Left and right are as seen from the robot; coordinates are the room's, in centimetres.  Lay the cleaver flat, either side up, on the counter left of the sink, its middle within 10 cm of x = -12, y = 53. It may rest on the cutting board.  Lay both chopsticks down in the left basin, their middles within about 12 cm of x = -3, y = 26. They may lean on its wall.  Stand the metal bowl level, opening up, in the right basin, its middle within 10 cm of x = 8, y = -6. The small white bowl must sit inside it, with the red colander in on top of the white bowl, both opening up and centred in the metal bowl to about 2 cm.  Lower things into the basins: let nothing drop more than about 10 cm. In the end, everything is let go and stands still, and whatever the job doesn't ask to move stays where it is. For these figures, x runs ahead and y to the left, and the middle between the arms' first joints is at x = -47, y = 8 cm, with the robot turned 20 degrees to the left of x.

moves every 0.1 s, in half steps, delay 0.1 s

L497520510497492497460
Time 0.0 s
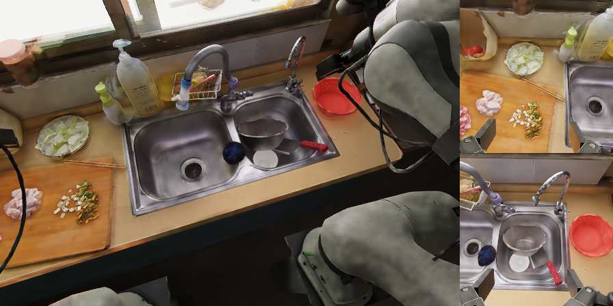C561 R556608360486588545595499531088e585562213 L382606308485586548595499531088e447561172

L497540518495484495460
L494558530494478492460
L496560532494476492460
L494560531492476492468
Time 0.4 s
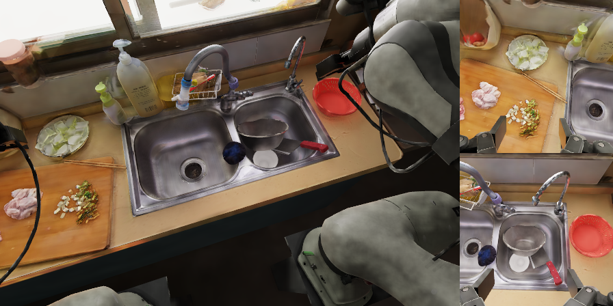C561 R556608360486588545595499531088e585562213 L382616312483589541589496545057e446555179

L495560534492474492477
L493560533492474490487
L495560534492476492500
L496560532492476492500
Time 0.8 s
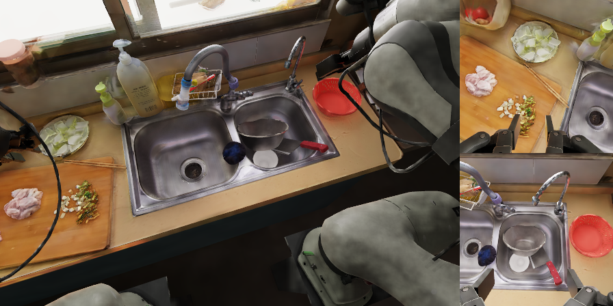C561 R556608360486588545595499531088e585562213 L381630318483593532579493561034e444545193

L495560534492474492500
L493560533492474490500
L493560533492476490500
L495560534492476492500
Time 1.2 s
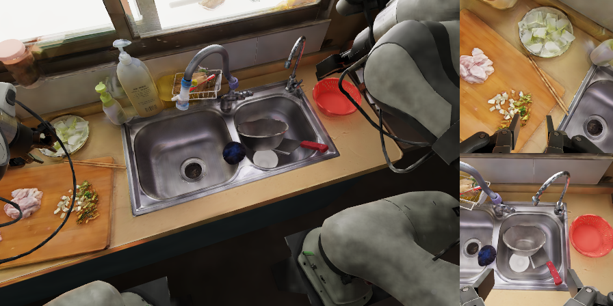C561 R556608360486588545595499531088e585562213 L380641323484596525567492574034e440538208

L495560534494476492500
L495560534492476492500
L494562531492474492500
L493560533492474492500
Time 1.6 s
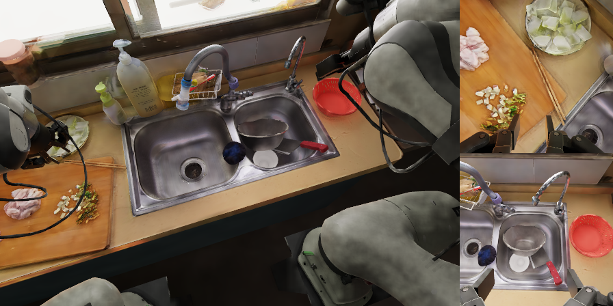C561 R556608360486588545595499531088e585562213 L380656330488598515549493587034e431535227

L495560534492476492500
L493562533492476492500
L493562535492476492500
L496558532494478492500
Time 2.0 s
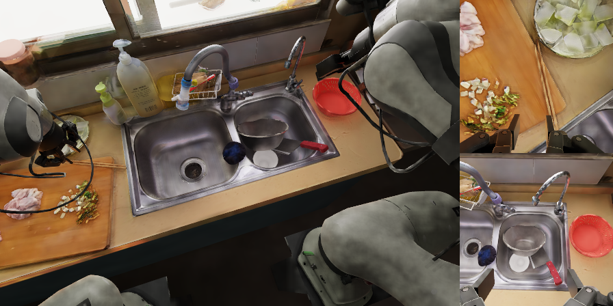C561 R556608360486588545595499531088e585562213 L379669336493599507531495595034e420536242

L495548528494480492500
L496536522495484495500
L497528518497488497500
L497524512497490497500
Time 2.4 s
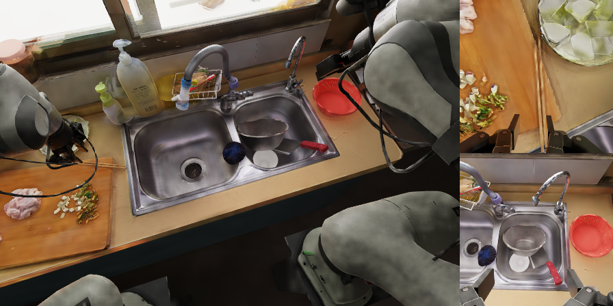C561 R556608360486588545595499531088e585562213 L378678341496600503519498598034e412539252

L497520510497492497500
L497518510497494497500
L498508506
L498508506
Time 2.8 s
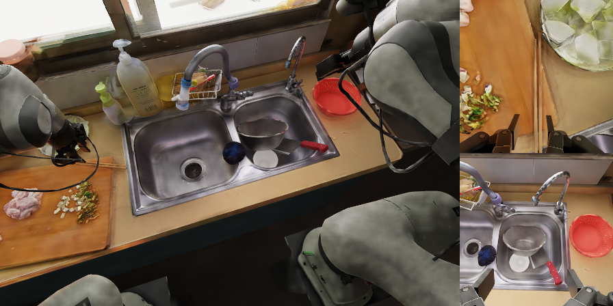C561 R556608360486588545595499531088e585562213 L378681342498600501515499599034e409541256

L498510506498496499500
L500516508499494498500
L500516508499494498500
L498508506
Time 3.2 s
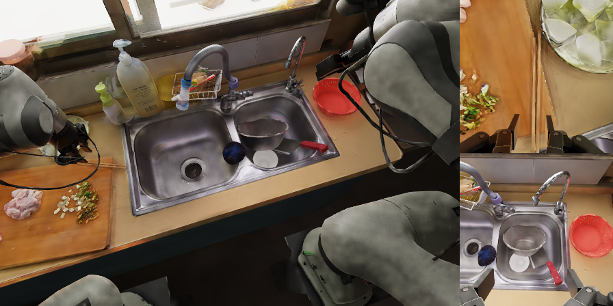C561 R556608360486588545595499531088e585562213 L378683343499600500512500599034e407542258

L499502504
hold
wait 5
L502524501
L502546501
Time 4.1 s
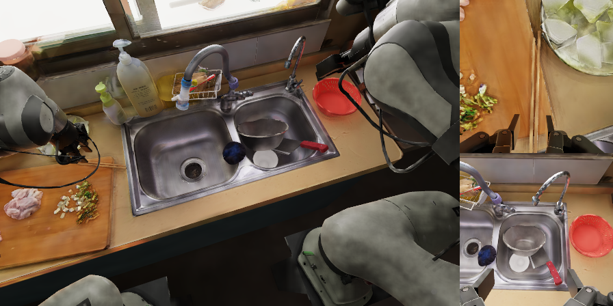C561 R556608360486588545595499531088e585562213 L378685344500600500511500599034e406543260

L500558500
L498550501
L498532501
L499526502
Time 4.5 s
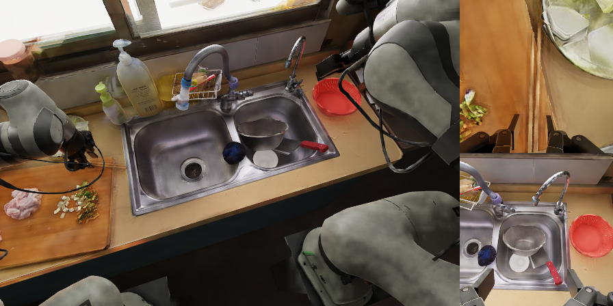C561 R556608360486588545595499531088e585562213 L378695344500600500511500599034e402546265

L498518499
L498512499
L500506500
L499506502
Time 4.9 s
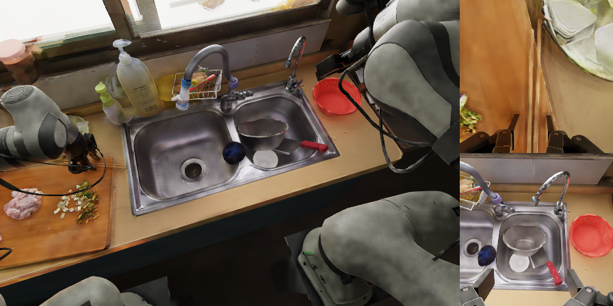C561 R556608360486588545595499531088e585562213 L378698344500600500511500599034e401548267

L498504501500498500465
L498502501500498500465
L501502498500500500467
L502502499500502500477
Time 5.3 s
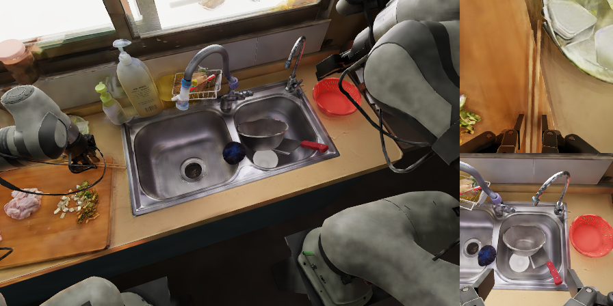C561 R556608360486588545595499531088e585562213 L378698344500600500510500599014e401548267

L502504499500500500486
L503498497500500500491
L501498498500500500491
L501498496500500500491
L501498498
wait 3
L519488497
L537478493
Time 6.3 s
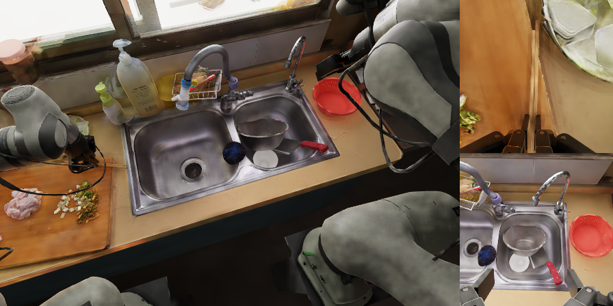C561 R556608360486588545595499531088e585562213 L378698344499600500510500599009e402547266

L547454494
L539438494
L530424495
L530422495
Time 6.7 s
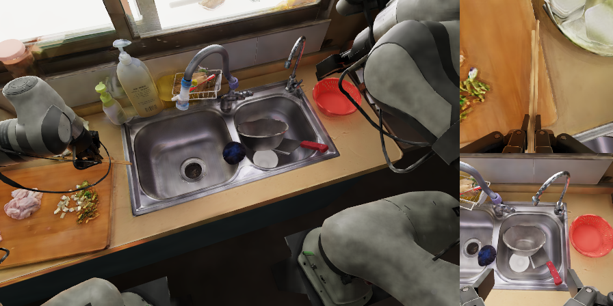C561 R556608360486588545595499531088e585562213 L386688343499600501510500600009e408543261

L519454497
L505488497
L499512498
L498506501
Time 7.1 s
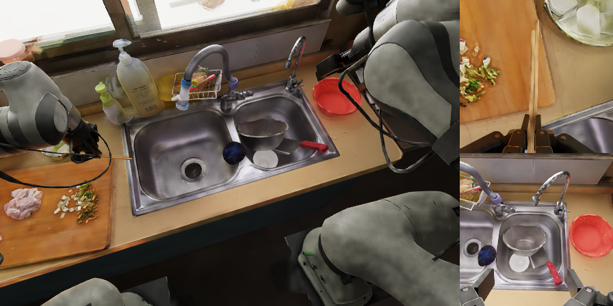C561 R556608360486588545595499531088e585562213 L389680343499600500510500600009e413539255

hold
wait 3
L525502500
L549504500500498500491
L568506499502496501491
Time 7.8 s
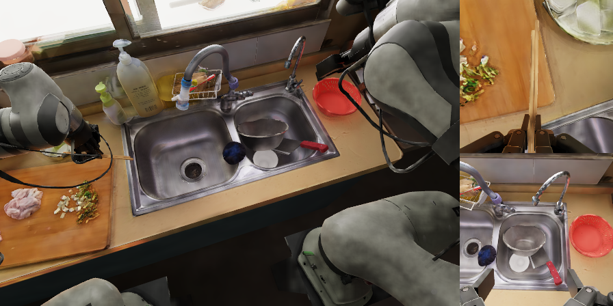C561 R556608360486588545595499531088e585562213 L391681343500600500510500600009e413540255

L568504499
L565506498504496499491
L566506501
L566506501504496501491
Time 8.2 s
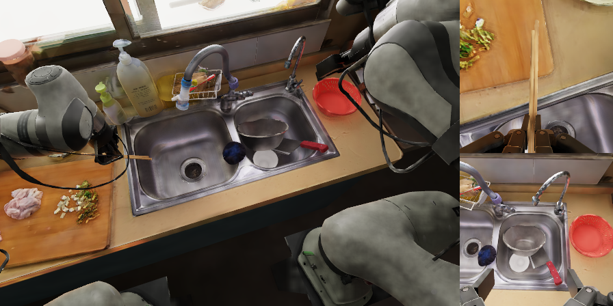C561 R556608360486588545595499531088e585562213 L407682343500600502508498600009e417539255

L566506501
L566506501502496501491
L564506500502494499491
L564506500
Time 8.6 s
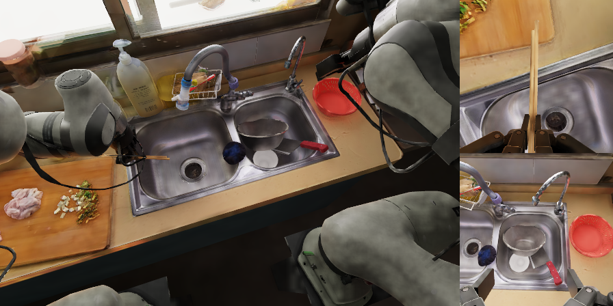C561 R556608360486588545595499531088e585562213 L420683343499600503505497600009e420539255

L568508499502496501491
L568510501504496501491
L565514504
L561522503502496499491
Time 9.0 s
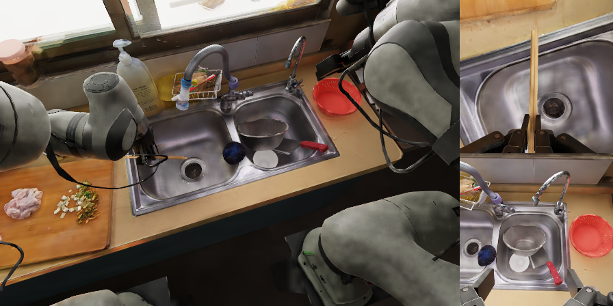C561 R556608360486588545595499531088e585562213 L434684343499600505503495600009e423539256

L561528505
L556536508502496501491
L551544509
L543552511
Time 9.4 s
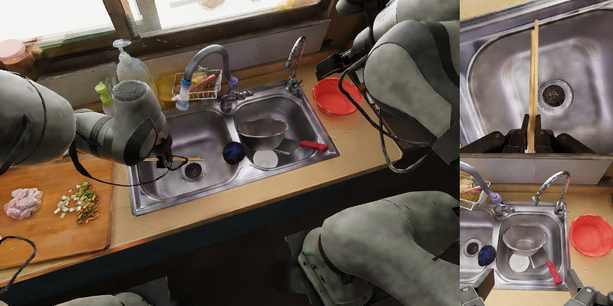C561 R556608360486588545595499531088e585562213 L446690343499600506500494600009e424542262

L536558511502498501491
L526562513
L520564511
L513566514
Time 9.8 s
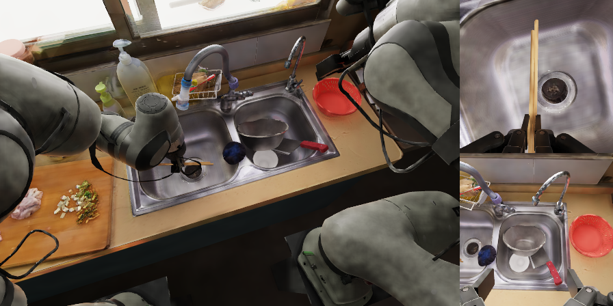C561 R556608360486588545595499531088e585562213 L453702345499600506499494600009e425548274

L511568515
L509568515
L507568512
L507566512
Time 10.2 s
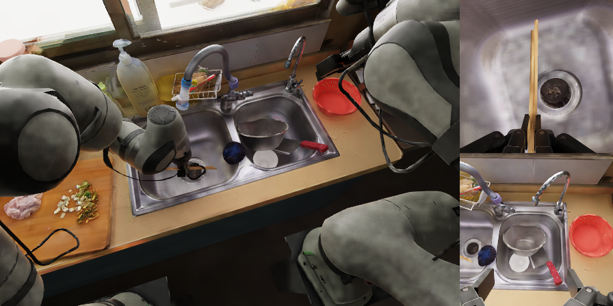C561 R556608360486588545595499531088e585562213 L455716347499600506499494600009e428557285

L509568513
L509568515
L509564513
L506540510
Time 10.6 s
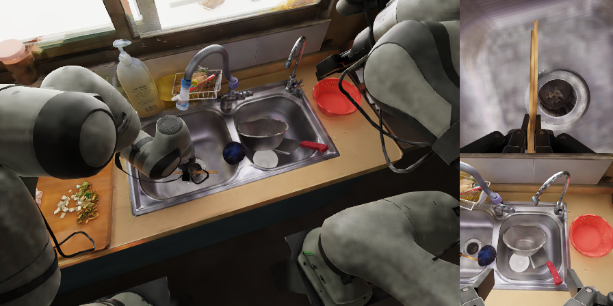C561 R556608360486588545595499531088e585562213 L457730349499600506499494600009e432567293

L504530507
L502528507
L505536505
L507534506
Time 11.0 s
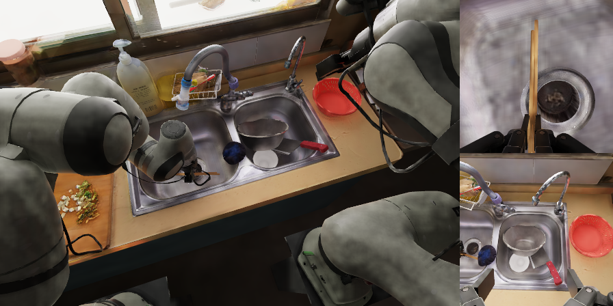C561 R556608360486588545595499531088e585562213 L457736350499600506499494600009e434573297

L503518505
L501512504
L501514502
L503518503
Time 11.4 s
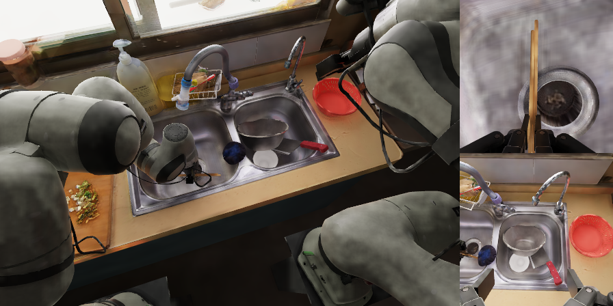C561 R556608360486588545595499531088e585562213 L458740351499600506499494600009e435577299

L503520503
L503518505
L501512504
L501506502502500499519
